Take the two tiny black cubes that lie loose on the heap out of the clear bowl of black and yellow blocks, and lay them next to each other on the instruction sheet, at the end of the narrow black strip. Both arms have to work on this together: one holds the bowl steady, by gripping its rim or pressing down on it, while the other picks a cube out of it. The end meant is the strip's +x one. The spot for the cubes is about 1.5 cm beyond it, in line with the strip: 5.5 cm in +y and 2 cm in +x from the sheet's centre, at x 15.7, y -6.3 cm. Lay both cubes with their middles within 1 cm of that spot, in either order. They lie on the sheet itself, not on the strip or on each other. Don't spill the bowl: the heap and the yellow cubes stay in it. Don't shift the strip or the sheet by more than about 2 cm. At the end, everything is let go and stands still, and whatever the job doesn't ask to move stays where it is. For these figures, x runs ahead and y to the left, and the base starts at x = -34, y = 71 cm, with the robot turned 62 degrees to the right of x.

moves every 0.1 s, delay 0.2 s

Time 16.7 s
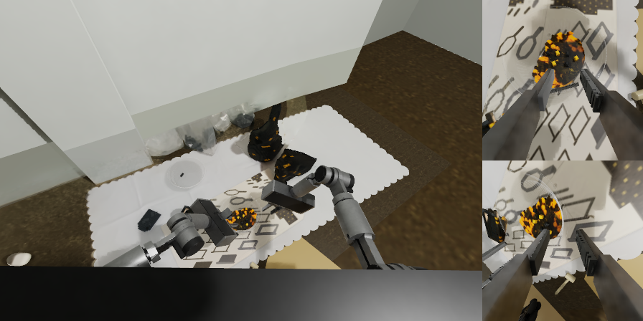C554 R530706340461592506591539485030e576623268 L499709331544583534561500421031e419632252 E500552

R500503500e500504499 L500504500e499504500
R500503500e500503499 L500502500e500503499
R500503500e500504499 L500502500e500504499
R501503500e500505498 L500503500e499505499
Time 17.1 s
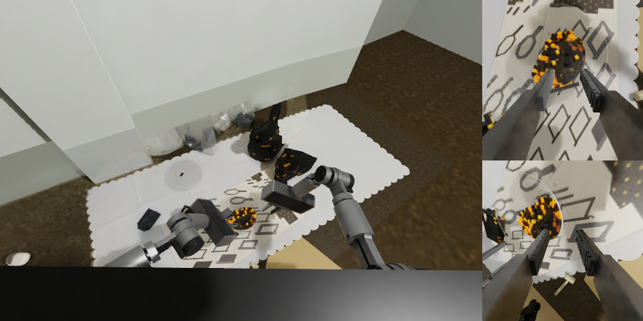C554 R530706340461592506591539486030e576623268 L499709331544583534561500421031e419632252 E500552

R500502500e499506498 L500503500e499506500
R500504500e500505498 L500504500e499504500
R500503499e500504499 L500503500e499503499
R500502499e500504498 Le500504499
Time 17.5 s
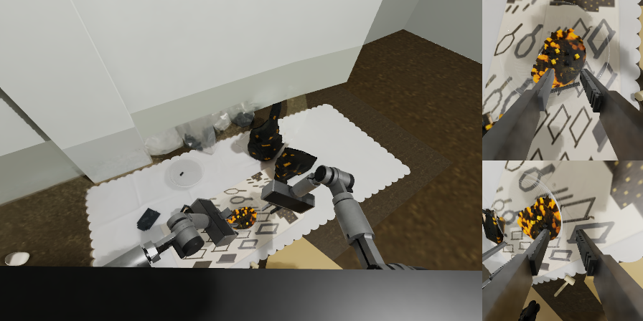C554 R530706340461592506591539486030e576623268 L499709331544583534561500421031e419632252 E500552

Re499504499 Le499504499
Re499504499 Le499504499
Re499504499 Le499504499
Re500504499 Le499504499
Re500504499 Le499504499
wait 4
R498506501500501499488 L501503501500500500483
R496512502500501499488 L503505502500500500483
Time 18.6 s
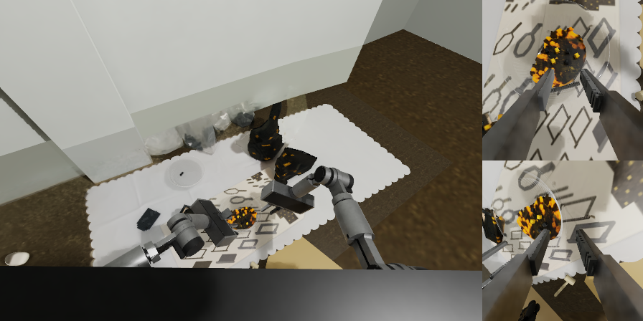C554 R530706340461592506591539486030e576623269 L499709331544583534561500421031e419632252 E500552

R494516501500500500494 L505508503500500500492
R493518502 L506510505
R492519503 L508512506499499501500
R492519502 L509515506
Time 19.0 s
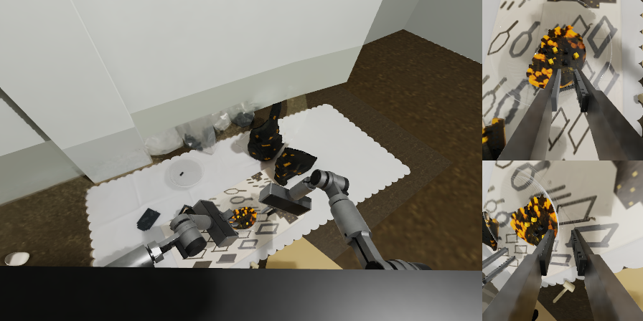C554 R528712341462592506591538485019e576622270 L500712332544584534561500421015e421632253 E500552

R495513502 L508513506
R496509500 L507510505
R498504500 L505507504
L503506502
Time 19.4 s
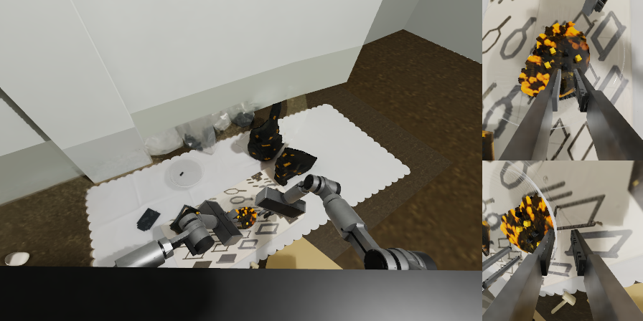C554 R526719341462592506591538485019e576619275 L504718334543584533562500421015e426630257 E500552

R500501500500500500481 L502502502
R500501500500500500481
R500500501501500500491
hold
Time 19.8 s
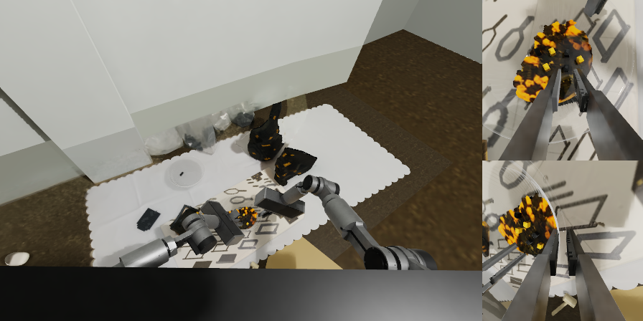C554 R525719341462592506591539485005e576619275 L505720335542584533562500421015e428629259 E500552

hold
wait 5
L501502501
L502504502
L502503502499500501500
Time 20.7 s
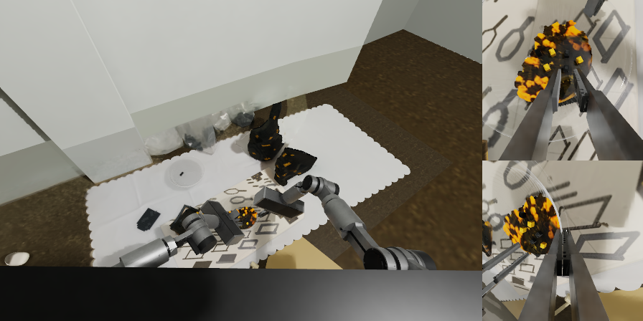C554 R524719341461592506591539485001e575619275 L505720335543584533562500422015e429629259 E500552

L502503502
L502503502
L501503502
L502503503
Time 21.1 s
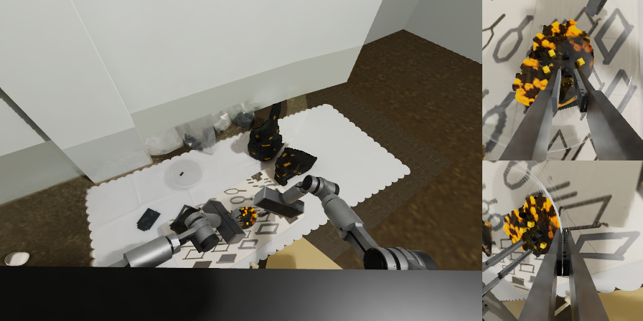C554 R524719341461592507591539485001e575619275 L506721336542585532562500421015e430628261 E500552

L502502502
L502502501
L501504501
L501504502
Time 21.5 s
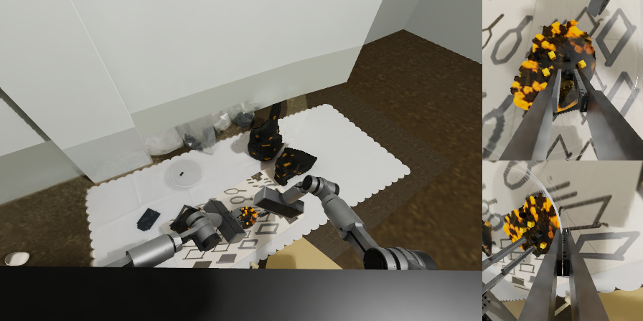C554 R524719342461592507591539485001e575619275 L506723337542585532562499422015e432627262 E500552

L501502501
L501501501
hold
L501501500500499500485
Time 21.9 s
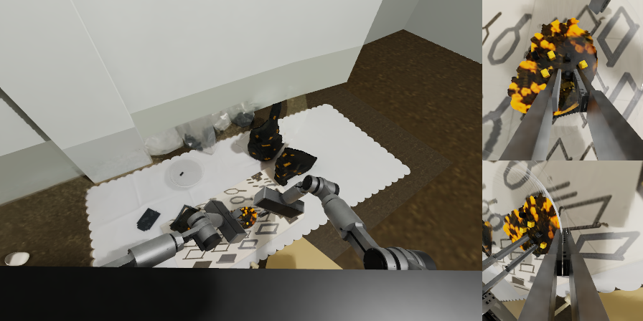C554 R524719342461592507591539485001e575619275 L507724337542585532562499422015e433626263 E500552

L500501500500499500485
L500500500500500500495
L500500500500500500495
L500500500500500500495
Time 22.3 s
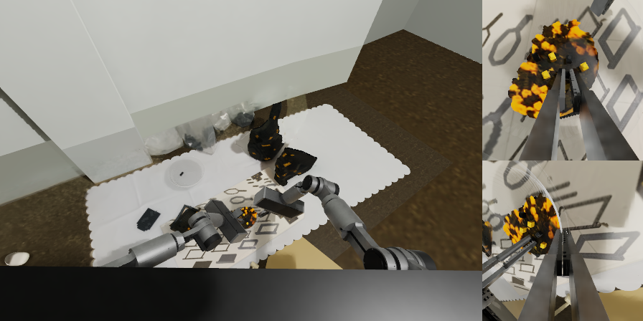C554 R524719342461592507591539485001e575619275 L507724338542585533563500422006e433626263 E500552

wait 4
L496493498
L491486495
L483480494501503499495
L475478492501506498495
L469479494501509497495
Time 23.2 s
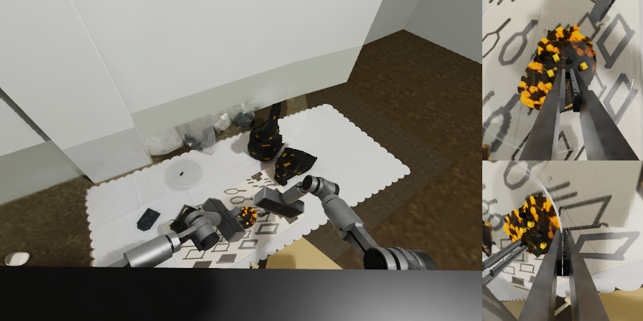C554 R524719342461592507591539485001e575619275 L505719337542584533562500422006e428628261 E500552

L462482496502511497495
L460488497502512497495
L456494499502512497495
L469511504501510497495
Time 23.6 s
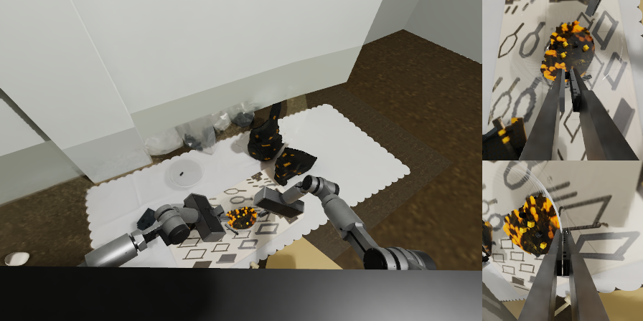C554 R524719342461592507591539485001e575619275 L491710334550581529550500413006e408630259 E500552

L478529508500508498495
L497529509500504498495
L510526508
L512518505
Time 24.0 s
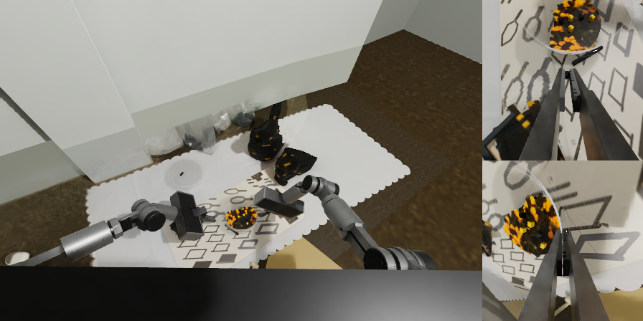C554 R524719342461592507591539485001e575619275 L479717336557579522536500407006e396626267 E500552

L511511504
L504506503
hold
hold
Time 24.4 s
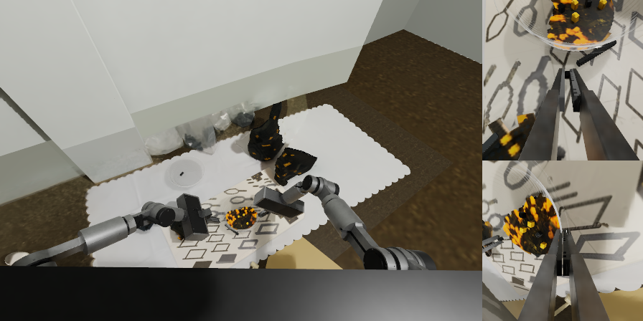C554 R524719342461592507591539485001e575619275 L483725338557579522536500407006e403625271 E500552

hold
L504503501
L507506502
L507508502
L507507503500499500495
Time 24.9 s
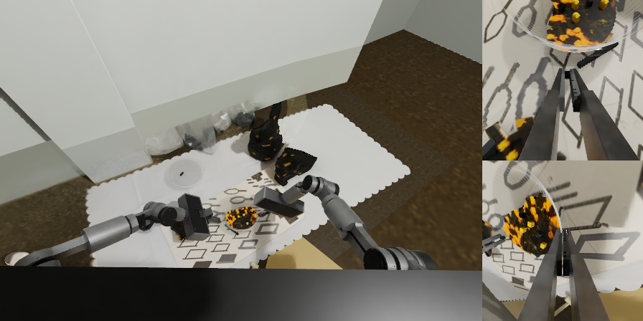C554 R524719342461592507591539485001e575619275 L484725338557579522536500407006e406624272 E500552

L506505502
L505505502
L503504501
L502502501
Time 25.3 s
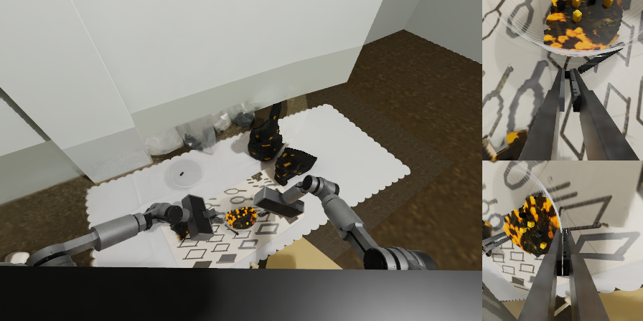C554 R524719342461592507591539485001e575619275 L487728339557579522536500407006e411624274 E500552

L501500501500500500514
L501500500500500500507
hold
hold
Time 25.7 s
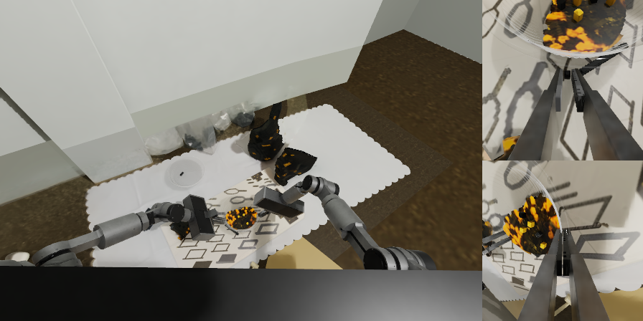C554 R524719342461592507591539485001e575619275 L487729339557579522536500407013e413623275 E500552

hold
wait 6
L493494498
L487488495
L482481493
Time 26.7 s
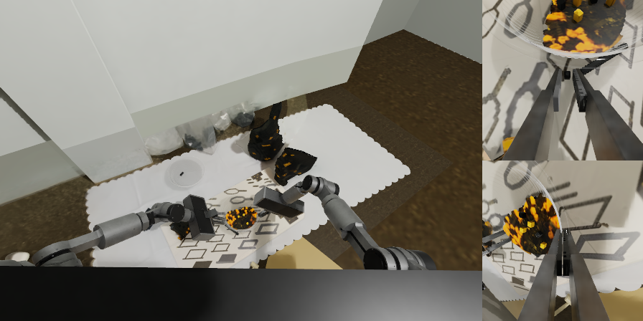C554 R524719342461592507591539485001e575619275 L487728340557579523537500407013e411623275 E500552

L477476491
L482469492500496501500
L489463492500492501500
L510472494500490502500e509514470
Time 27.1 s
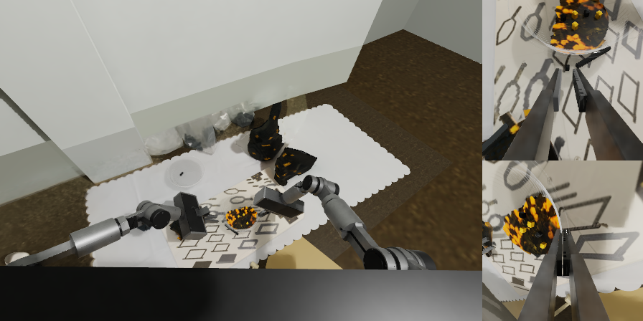C554 R524719342461592507591539485001e575619275 L480718337557579524539499408013e399626268 E500552

L530482497499488502500e537516475
L538497499499488502500
L543506501499488502500
L542512503499489502500
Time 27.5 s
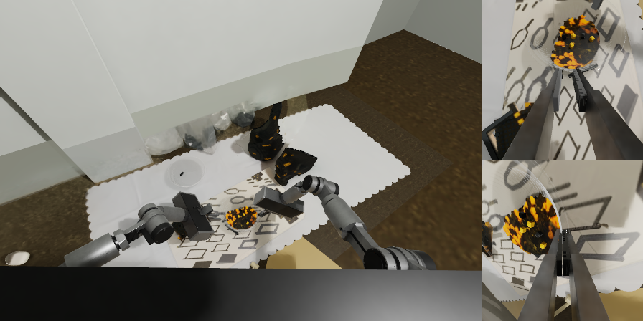C554 R524719342461592507591539485001e575619275 L486708335550581531553500415013e403630257 E500552

L540514505499490501500
L531518505499494501500
L526519505
L518512506
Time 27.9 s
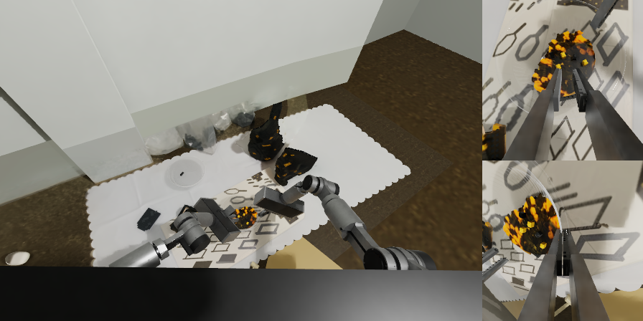C554 R524719342461592507591539485001e575619275 L503714336543583537566499425013e425631255 E500552

L510510504
L504506503
L501501501
hold
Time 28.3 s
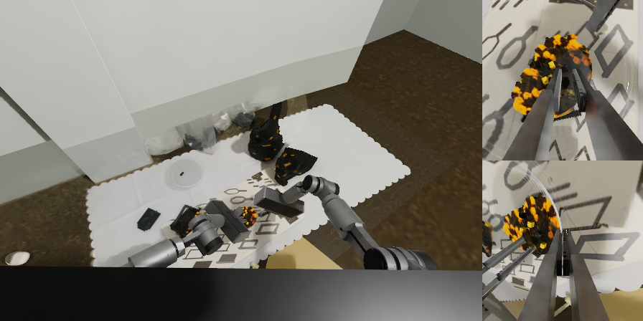C554 R524719342461592507591539485001e575619275 L509720338542583537567499425013e434627259 E500552

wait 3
L502501502
L503502503
L503502503
L502502503
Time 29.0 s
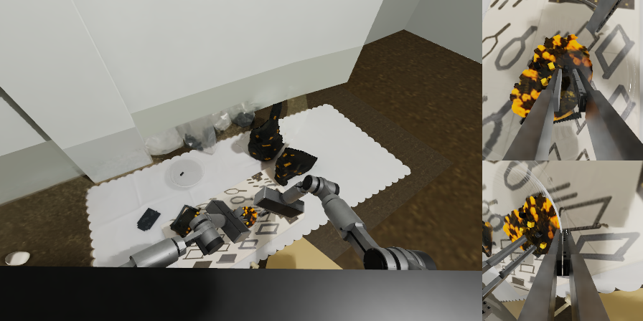C554 R524719342461592507591539485001e575619275 L509720339542583537567499425013e435627260 E500552

L502502503
L502502502
L502502502
L502503502
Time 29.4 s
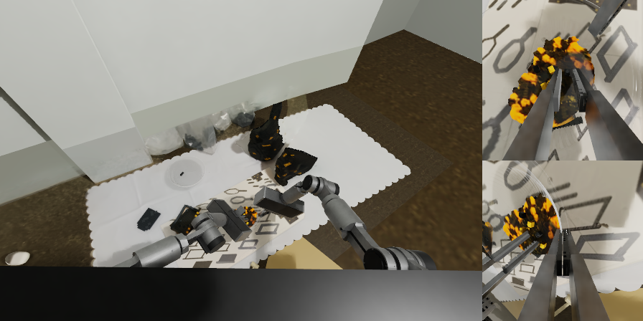C554 R524719342461592507591539485001e575619275 L510721340542583537567499425013e436625262 E500552

L502503502
L502503502
L502503502
L501502501
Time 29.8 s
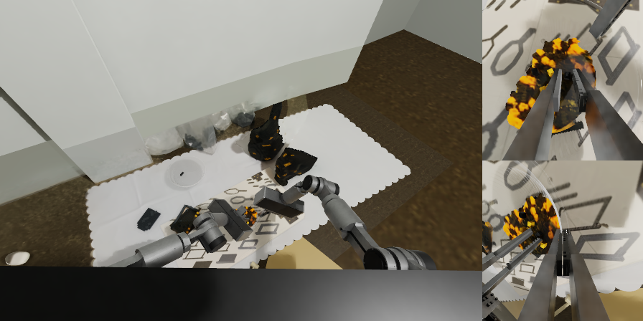C554 R524719342461592507591539485001e575619275 L511722341543582537567499425013e438624264 E500552

L501501501
L501502501
L500501500501499500487
L499500500501499500487
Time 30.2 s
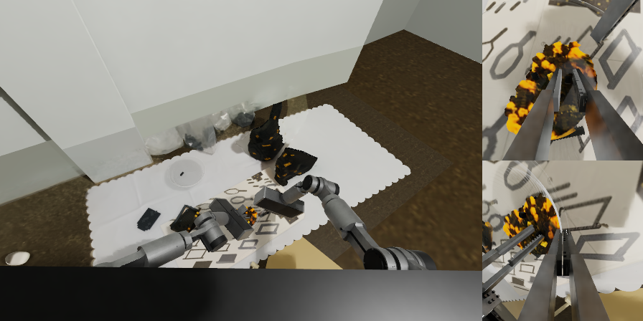C554 R524719342461592507591539485001e575619275 L512723341543582538567500425013e439623265 E500552

L500500500500500500494
L500501500500500500494
L500500500500500500494
hold
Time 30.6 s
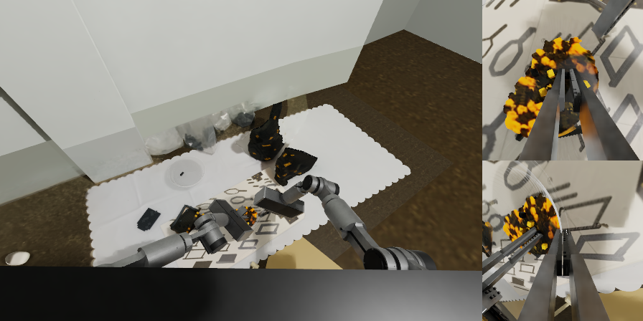C554 R525719342461592507591539485001e575619275 L512724341542582538567500426006e439623264 E500552

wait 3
L495493499
L491485498
L481480495500503499494
L472477493500507499494
L466478493501511499494
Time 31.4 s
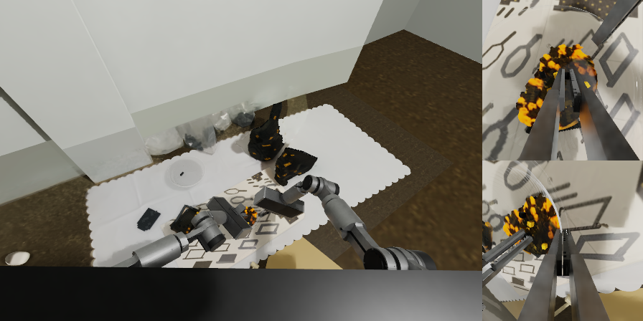C554 R524719342461592507591539485001e575619275 L509718342543582538566500425006e433626261 E500552

L460482492501513498494
L456488492501514498494
L454495492500514498494
L463510495501512498495
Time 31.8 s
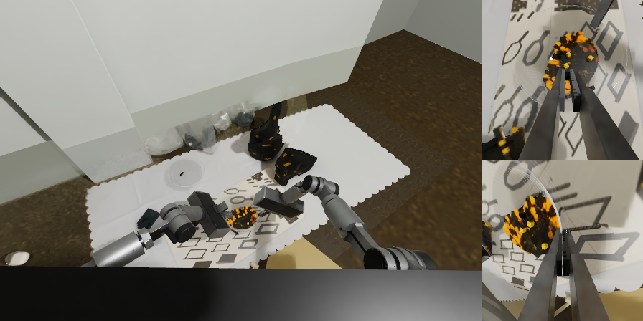C554 R524719342461592507591539485001e575619275 L494709338551580531553500415006e412630260 E500552

L466527497501510499495
L485529501500505500495
L503529504
L508522504
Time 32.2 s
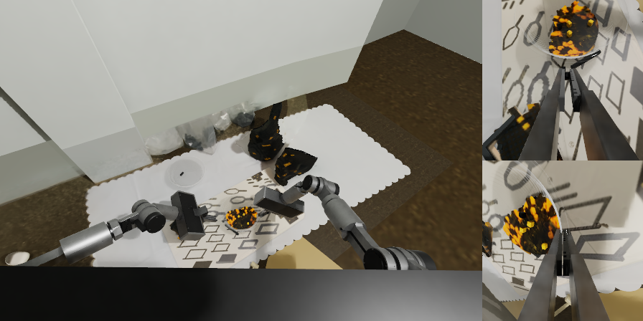C554 R524719342461592507591539485001e575619275 L479716336557579523537501407006e396626266 E500552

L510512504
L504506503
L503500501
hold
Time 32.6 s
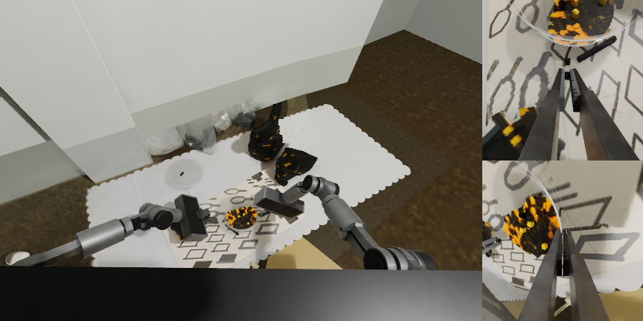C554 R524719342461592507591539485001e575619275 L481724337557579523537501407006e402625270 E500552

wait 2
L503504500
L506508501
L507508501
L507506502
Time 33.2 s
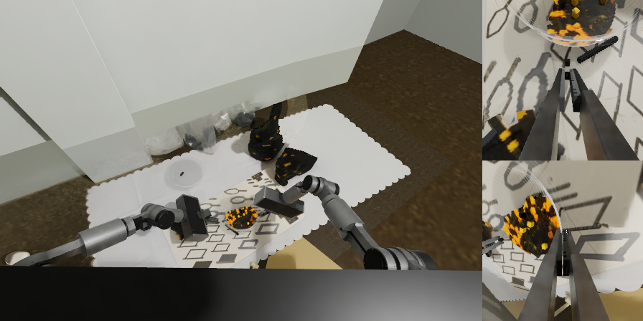C554 R524719342461592507591539485001e575619275 L482725337557579523536501407006e403625271 E500552

L505506502
L504506502
L503503501
L502501501
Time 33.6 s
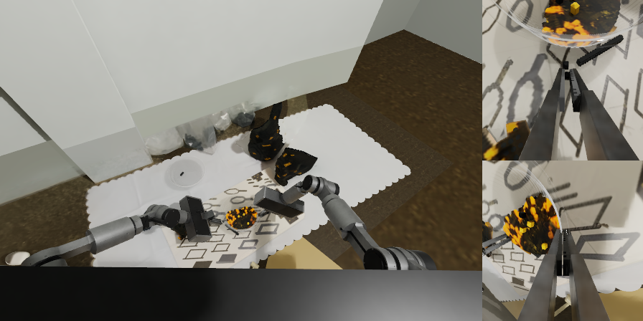C554 R524719342461592507591539485001e575619275 L485729338557579523536501407006e408624273 E500552

hold
hold
hold
hold
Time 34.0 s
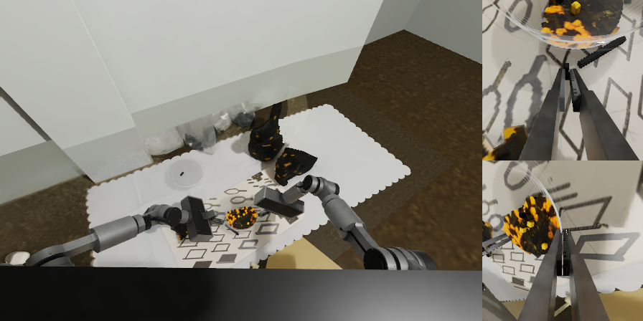C554 R524719342461592507591539485001e575619275 L485729338557579523536501407006e410624274 E500552

R500500500500500500525 L500500500500500499514
R500500500500500500525 L500500500500500499507
R500501500500500500517
hold
hold
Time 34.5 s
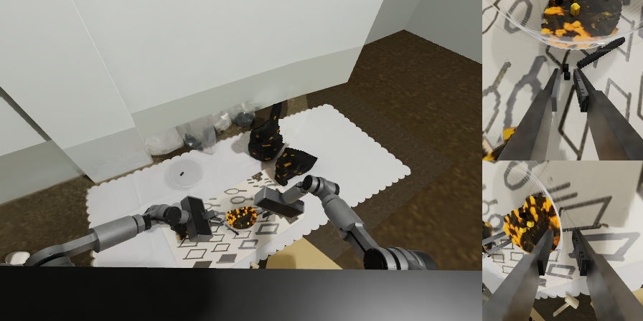C554 R524719342461592507591539485024e575619275 L486729338557579523536500407014e410624274 E500552

hold
hold
R503494499 L495494498
R505488499 L490487495
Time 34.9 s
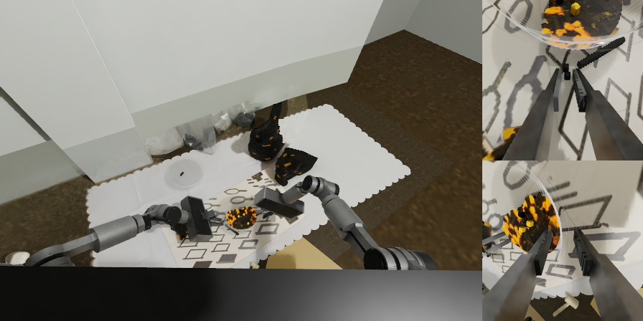C554 R524719341461592507591539485025e575619275 L486729338557579523536500407013e409624273 E500552

R507482499 L484479494500500500527
R509478498 L480473492500500500527
R509478499 L479473493500501501517
R509481498 L481476492
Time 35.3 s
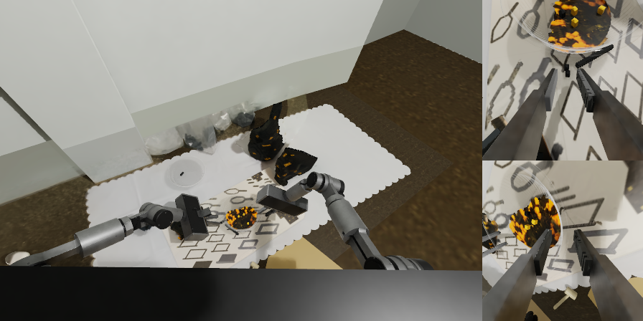C554 R527713341461592507591539485025e575621271 L482721337558578523538499407029e400625269 E500552

R507484499 L487480495e482501487
R505489499 L491485496e489501489
R503495499 L495493498
hold
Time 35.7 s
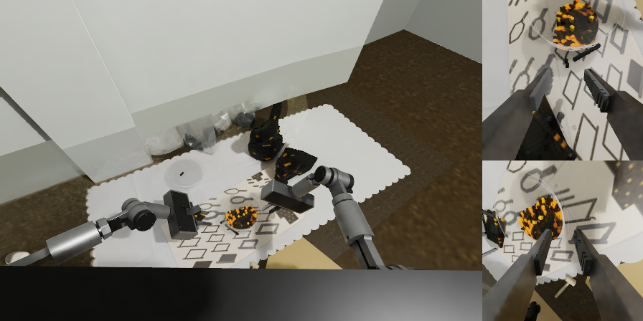C554 R530705341461592507591539486025e576623268 L475711334558578522537500407040e389625264 E500552

hold
hold
hold
hold
